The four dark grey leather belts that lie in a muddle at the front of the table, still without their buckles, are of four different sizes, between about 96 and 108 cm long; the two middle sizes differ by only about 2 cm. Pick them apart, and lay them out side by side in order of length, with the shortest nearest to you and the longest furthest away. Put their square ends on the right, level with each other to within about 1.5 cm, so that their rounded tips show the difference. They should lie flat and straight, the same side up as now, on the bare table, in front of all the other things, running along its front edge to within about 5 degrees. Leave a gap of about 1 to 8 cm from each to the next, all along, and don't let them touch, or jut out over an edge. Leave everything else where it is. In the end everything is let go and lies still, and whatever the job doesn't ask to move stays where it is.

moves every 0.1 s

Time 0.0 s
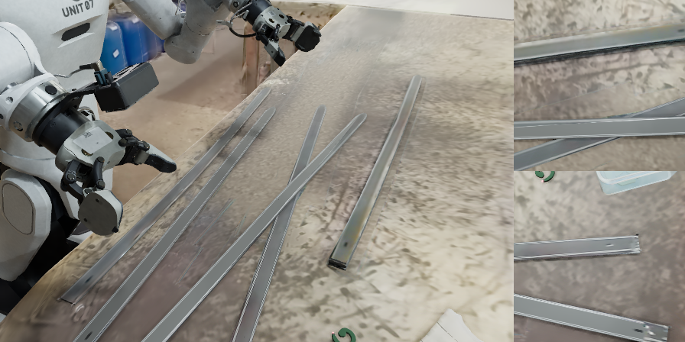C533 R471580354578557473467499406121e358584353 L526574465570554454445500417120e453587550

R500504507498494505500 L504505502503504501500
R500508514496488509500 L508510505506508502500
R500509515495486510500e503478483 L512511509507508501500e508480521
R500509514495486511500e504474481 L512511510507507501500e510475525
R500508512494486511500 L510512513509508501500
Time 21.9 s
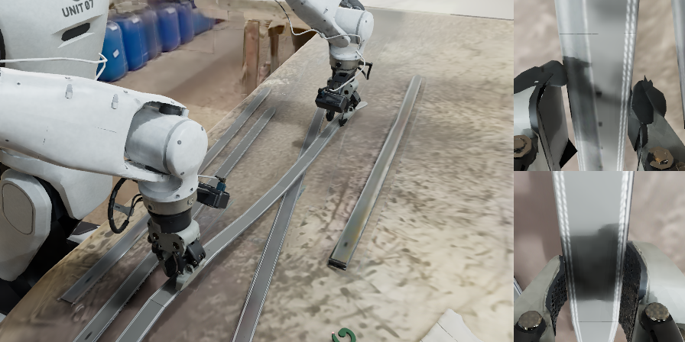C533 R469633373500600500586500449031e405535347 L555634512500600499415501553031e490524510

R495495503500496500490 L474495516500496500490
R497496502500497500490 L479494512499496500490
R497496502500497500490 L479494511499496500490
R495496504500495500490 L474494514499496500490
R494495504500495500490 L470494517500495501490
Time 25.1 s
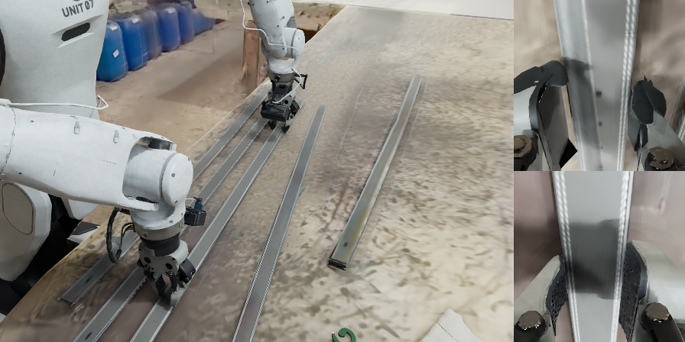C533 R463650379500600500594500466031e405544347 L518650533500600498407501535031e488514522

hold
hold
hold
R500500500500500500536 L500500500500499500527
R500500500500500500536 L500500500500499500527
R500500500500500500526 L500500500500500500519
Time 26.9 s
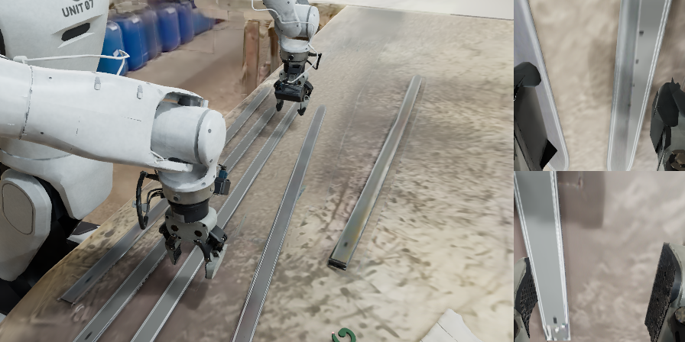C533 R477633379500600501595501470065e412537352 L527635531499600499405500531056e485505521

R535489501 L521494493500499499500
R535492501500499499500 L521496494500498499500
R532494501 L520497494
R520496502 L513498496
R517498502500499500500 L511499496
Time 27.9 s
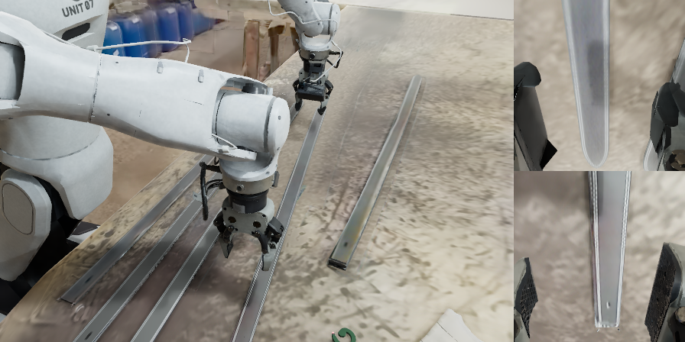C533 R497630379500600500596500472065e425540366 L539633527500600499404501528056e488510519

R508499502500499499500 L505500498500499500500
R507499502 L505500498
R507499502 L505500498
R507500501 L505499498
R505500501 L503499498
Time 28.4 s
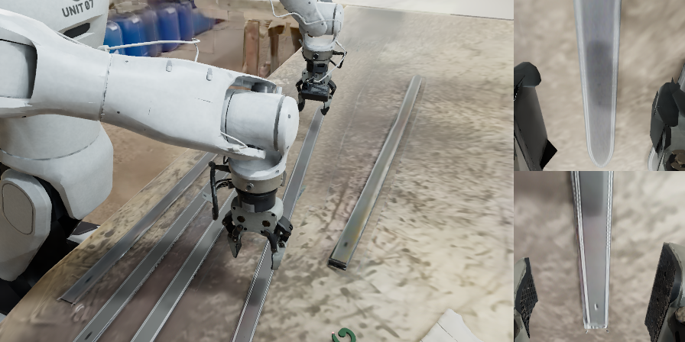C533 R501630379501600499596499473065e427541369 L541633527500600499404500527056e488512518

R502499501e503495505 L502500498
R501499502e502495503
R501498498
hold
hold
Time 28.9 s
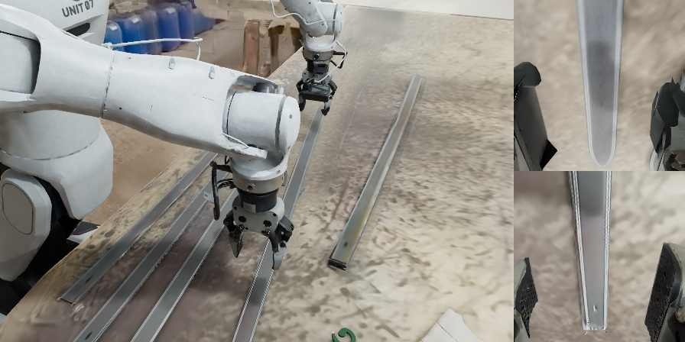C533 R501630380501600500596499473065e428541370 L541633527500600499404500527056e488512518

hold
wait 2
R500514501 L500508501
R499529502 L499515501
R497526503 L499513501
R497523503 L499516502
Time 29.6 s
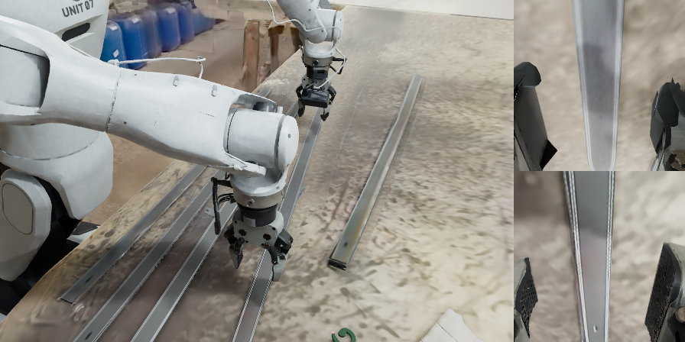C533 R501637380501600500596499473065e428545372 L541637526500600499404500527056e489515518

R499522501 L500520502
R497524502 L498522503
R498519501 L500517503
R498515500 L500513502
R498513500 L500511501
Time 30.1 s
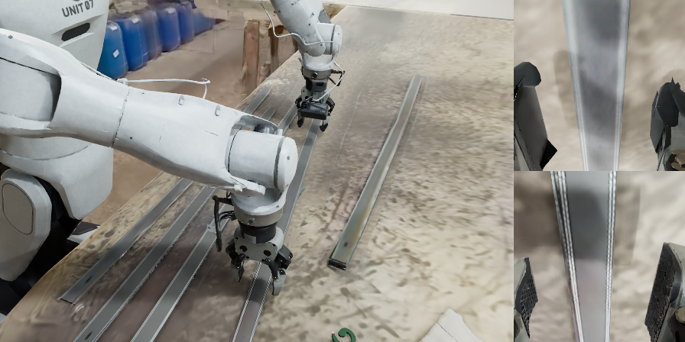C533 R501646380501600500596499473065e429550375 L541646527500600499404500527056e490523518

R498511500e504503509 L500509501
R499510501e504501509 L501508501
R500507498 L501507501
R500507499 L500507501
R498509500 L500507501
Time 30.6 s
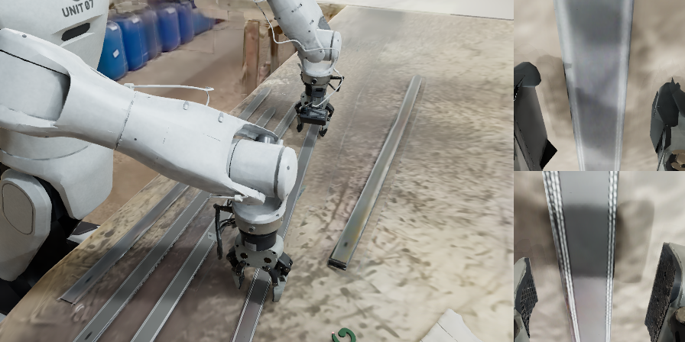C533 R501649380501600500596499473065e430552377 L541650527500600498404500527056e491526517

R498508501 L501506501
R498505500 L501503501
R499503501
R499502500
R499502500
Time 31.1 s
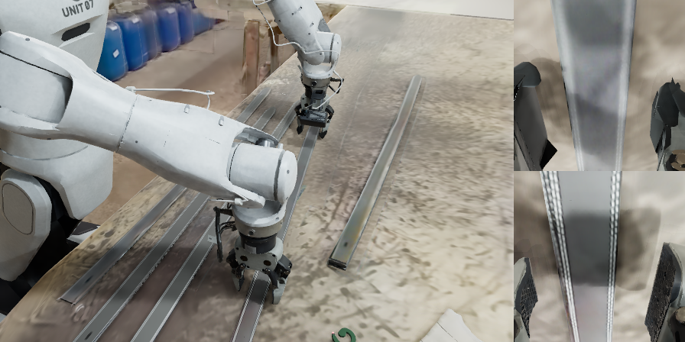C533 R501651380501600500596499473065e430553378 L541651527500600499404500527056e491527517

R498502500
R498502501
R499502501
hold
hold
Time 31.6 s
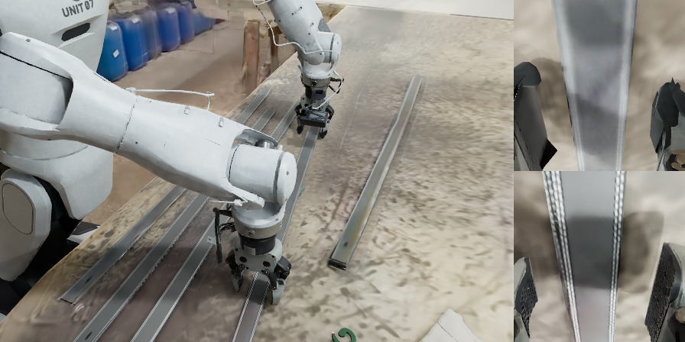C533 R501651380501600500596499473065e430553378 L541651527500600499404500527056e491527517

hold
hold
R500499500500499500494 L500500500500499500494
R500499500500499500494 L500500500500499500494
R500499500500500500489 L499500500500500500489
R500499499500500500489 L499500501500500500489
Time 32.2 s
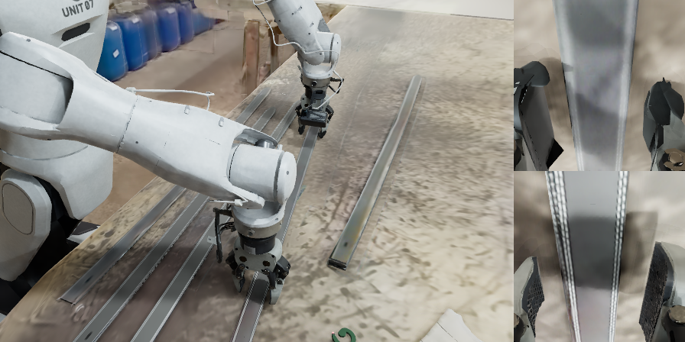C533 R501651381501600500596499474055e430553378 L541651527500600499404501527046e491527517

R500500499500500500489 L500499501500500500489
R500500499500500500489 L500500501500500500489
R500500499500500500489 L500500500500500500489
R500500499500500500489 L500500500500500500489
R500500499500500500489 L500500500500500500489
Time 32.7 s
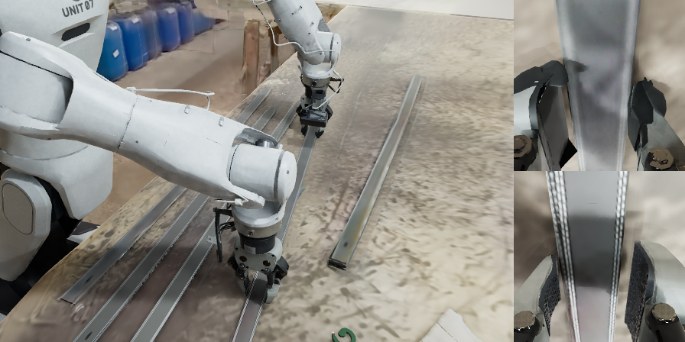C533 R501651381501600500597499474037e430553378 L541651527500600499404501527031e491527518

R500500499500501500489 L500500500500500500489
R500500500500501500489 L500500500500500500494
R500500500500500500489 L500500500500500500494
R500500500500500500491 L500500500500500500494
R500500500500500500494 L500500500500500500504
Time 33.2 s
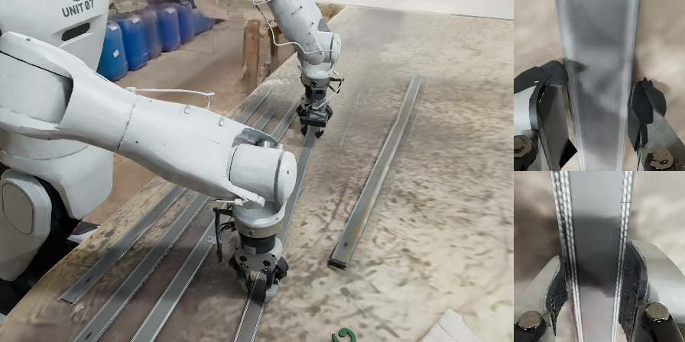C533 R501651381501600500596499474031e430552378 L541651527500600499404501527031e491526518

R500486500500500500491 L500486500500500500490
R500473501 L500472499
R503456500 L502457499
R502448499 L502449499
R503465498 L503467500
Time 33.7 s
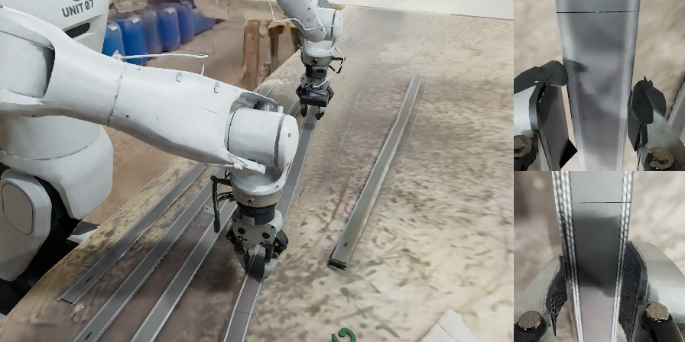C533 R501635381500600500596500474031e429542373 L541635527500600498404500527031e489514518

R503487498 L503488499
L499499501
hold
L502499501
L502499501
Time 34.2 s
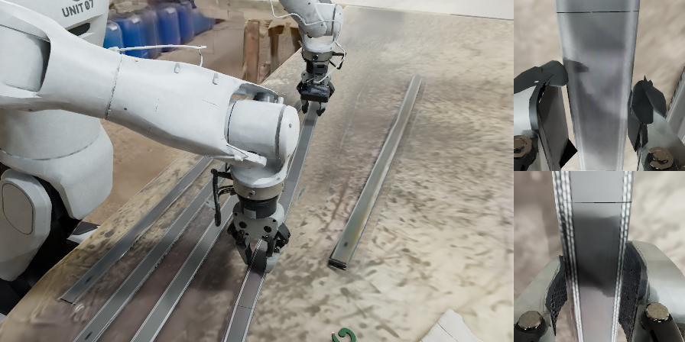C533 R501633381501600500596499474031e429541372 L541634526500600498404501527031e488512518

hold
hold
hold
hold
hold
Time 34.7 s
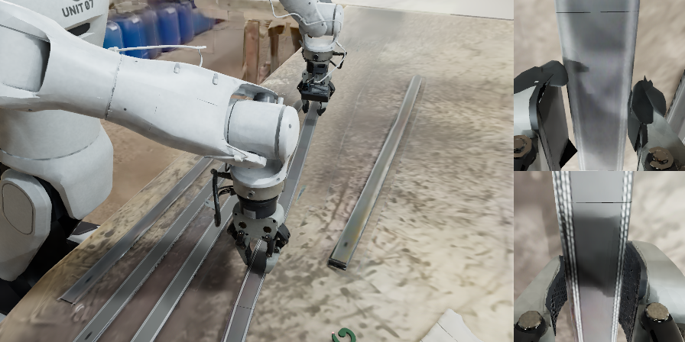C533 R501634381501600500596499474031e428540371 L541634527500600498404501527031e488512518

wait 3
R486495497500503500490 L500495493500503500490
R472490494500506500490 L501491485500506500490
R478491493500504500490 L502492486500504500490
R477497493500504500490 L502498484500505500490
R469502494500506501490 L501502481500507500490
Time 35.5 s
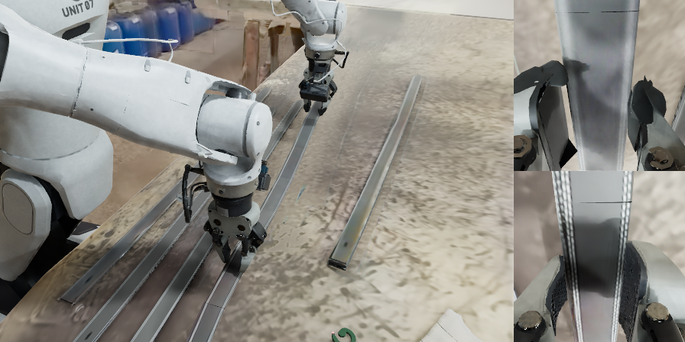C533 R490631379501600501594499465031e422535362 L542631521500600499406500535031e488511515

R466503492500506501490 L501504478499507500490
R478515494500503500490 L500518485499504500490
R488526496500501500490 L500528492
R490530499 L498530496500501500490
R492522499500501501490 L499522496
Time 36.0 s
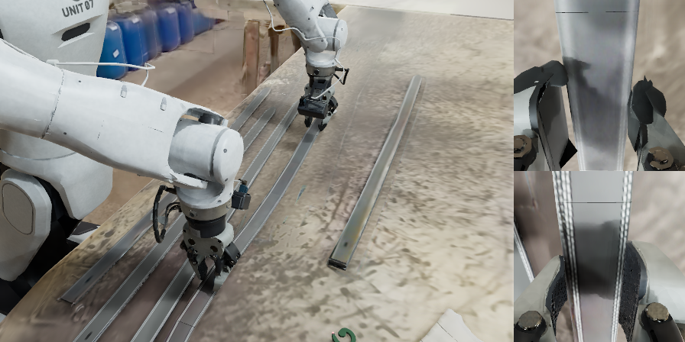C533 R481640377501600501592499461030e417537356 L542641516500600499408501540031e489518512

R496517498 L499517497
R499515498 L500515499
R499515499 L500514500
R500512500 L500512500
R500510500 L500509500
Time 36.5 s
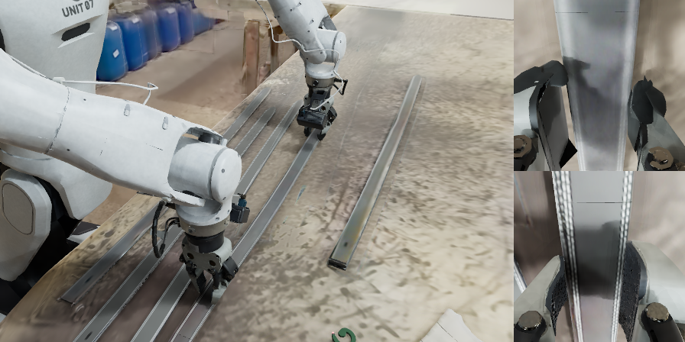C533 R481646377501600501591500459030e417541357 L542647515500600499408501540031e490523512

R500508500 L500508500
R500508500 L500507500
R500508500 L500508500
R500508500 L500508500
R500506500 L500505500
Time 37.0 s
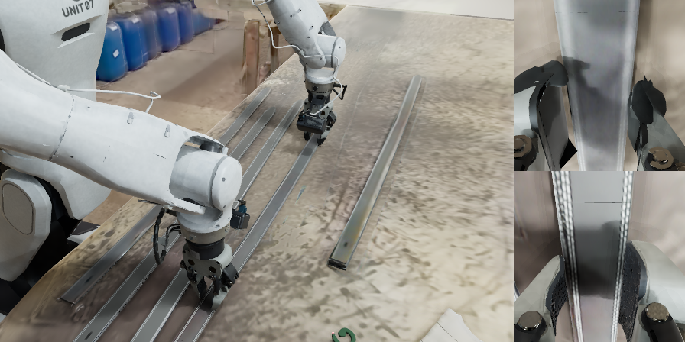C533 R481649376501600501591500459030e418543358 L542650515500600499408501540031e491526512

R500504500e500506501 L500502500
hold
hold
hold
hold
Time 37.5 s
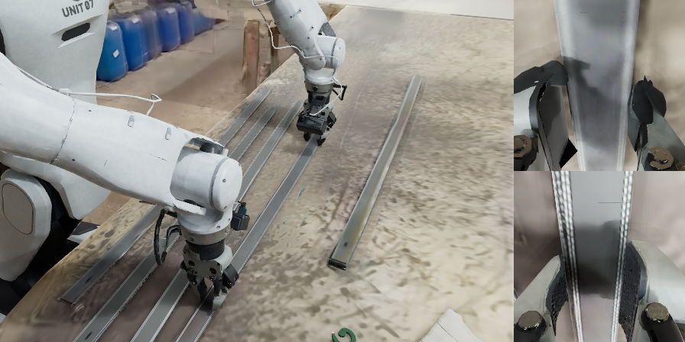C533 R481650377501600501592500460030e418544358 L542650515501600499408501540031e491526512

R500500500500500500528 L500501500500500500533
R500500500500500500528 L500501500500501500533
R500500500500500500520 L500500499500500501523
R500500500500500500505 L500500499500500501505
hold
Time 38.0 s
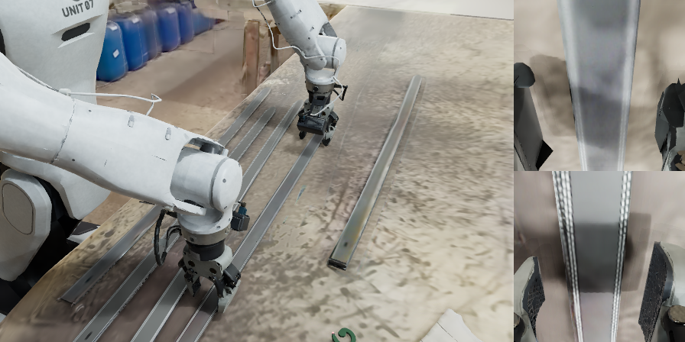C533 R481650376501600500592500460057e418543357 L542651516500600499408501540062e491526512

hold
hold
R499485500 L498485500
R498470500 L497470501
R493460502500498499500 L488461506500498499500
R485460504500496499500 L476461512500497499500
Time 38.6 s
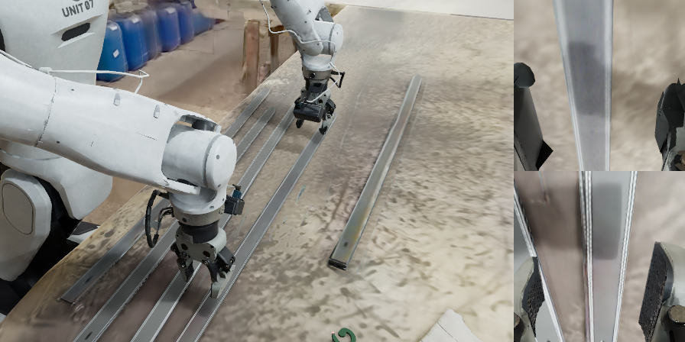C533 R479641376500600500592500461057e415538355 L540642516500600499409501541062e489517512

R480472504500496500500 L468473515500497500500
R480483503 L469484514500497500500
R480490503500498500500e483496487 L471490513
R487494502e488500491 L483493509
R491497503 L486496507
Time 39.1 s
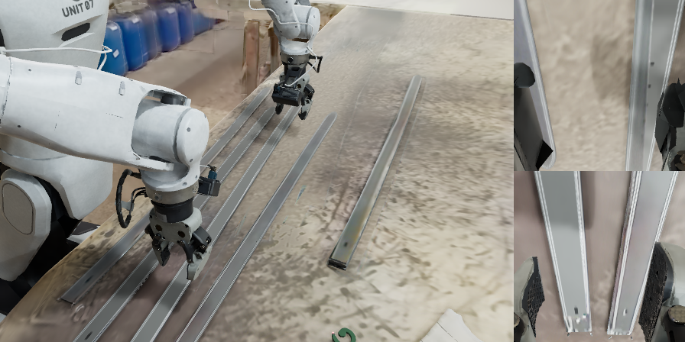C533 R469632378500600500594500465057e407533348 L525634522500600499407501537062e484503516

R490499503500499500500 L486498508500498500500
R490499502 L485498508
R491499501500499500500 L489498507
R492499500 L491498505
R494499500 L493499505
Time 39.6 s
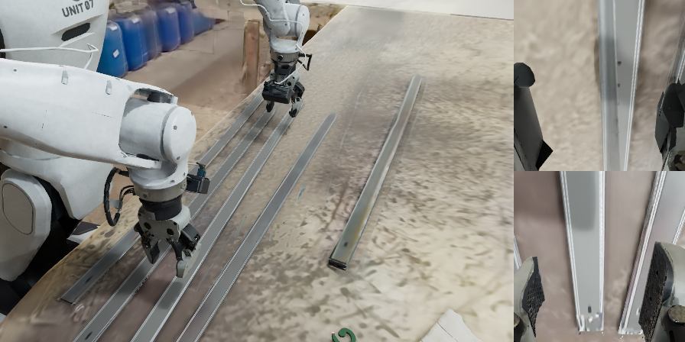C533 R465632379500600500594500466057e404532346 L519633524500600499407500536062e483500518

R495500501 L494499504
R495500500500499500500 L495499504
R495500500 L495498504500499500500
R496499500 L495498505
R497499501 L497499504
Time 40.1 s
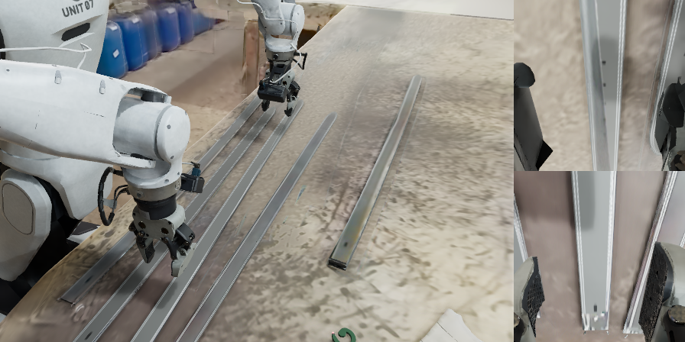C533 R463632379500600500594500467057e403532346 L516633526500600498406500535062e482499518

L499499503
L500499502
hold
hold
L501499502
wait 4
R500513500 L500511500
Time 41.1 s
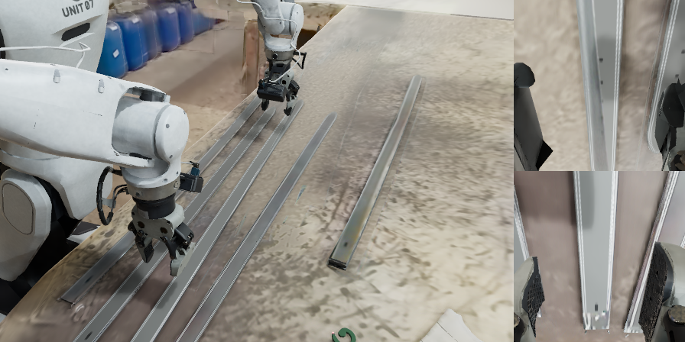C533 R463632379501600500594500467057e403532346 L516634526500600499406501535062e483499519

R500526501 L500522501
R498521501 L497518500
R499518503 L497518499
R502519502 L500520498
R500521503 L498521499
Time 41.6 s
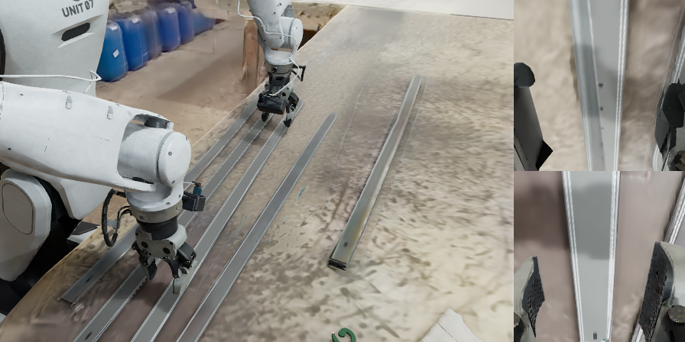C533 R463642378501600500594500466057e405537347 L516643527500600499406501535062e486506519

R500513503 L499513499
R500510503 L499511499
R501511503 L499511499
R500511502 L498510499
R500509502e500509501 L499509499
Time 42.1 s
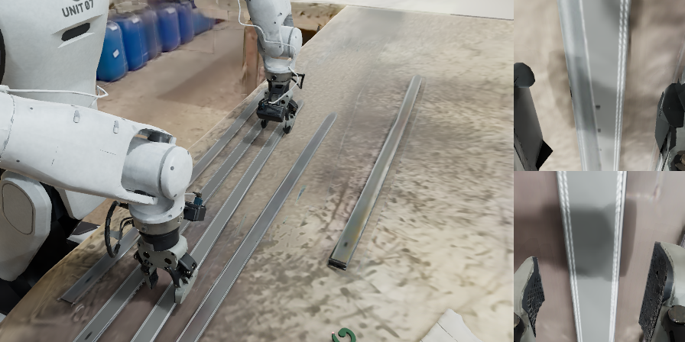C533 R463647378500600500594500466057e406540347 L516648527500600499406500535062e488511518

R500508502e500509501 L500508498
R501507503 L499508498
R501507501 L499508498
R502506502 L499507499
R501503503 L499504499
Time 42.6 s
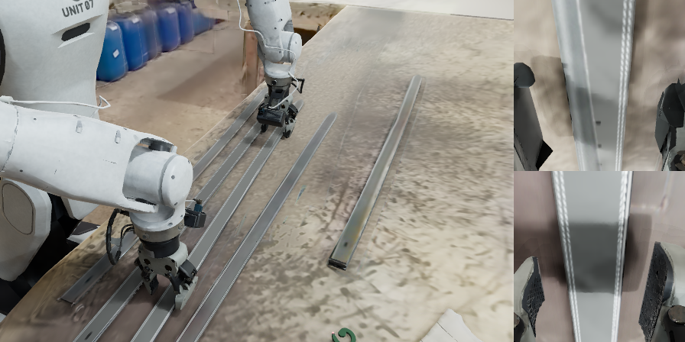C533 R463650378500600500594500466057e406543348 L516651527500600499406500535062e488513518

R501501503 L500502499
R502501503 L500501499
R502501503 L499501499
R501500503 L499501498
R501500502 L499501498
R501500502 L499501499
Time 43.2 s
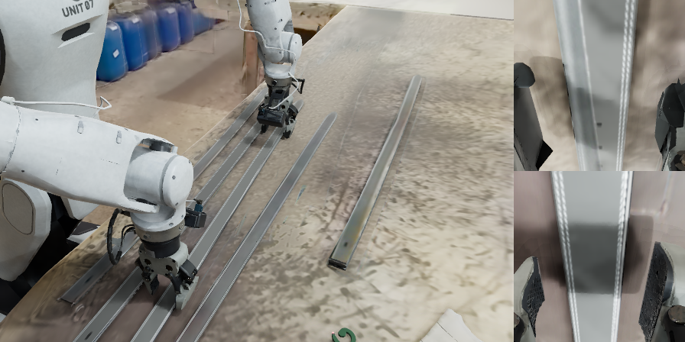C533 R463651379500600500594500466057e406543348 L516651527500600499406500535062e488513518

hold
hold
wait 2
R500500500500499500494 L500500499500499500494
R500500500500499500494 L500500500500499500494
R500500500500500500489 L500500501500500500489
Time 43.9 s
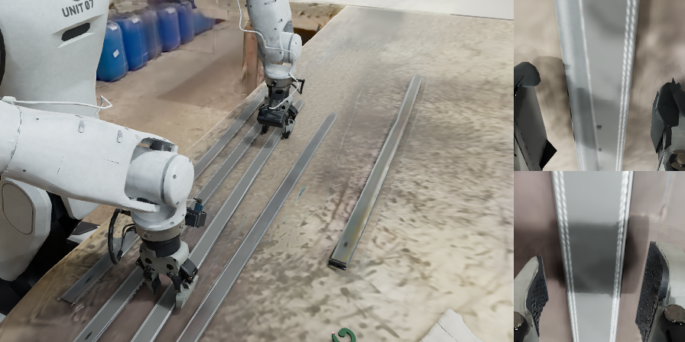C533 R463651379500600500594500467053e407543348 L516651526500600499406501534057e488514518

R500500500500500500489 L500500501500500500489
R500500500500500500489 L500500500500500500489
R500500500500500500489 L500500500500500500489
R500500499500500500489 L500500500500500500489
R500500499500500500489 L500500500500500500489
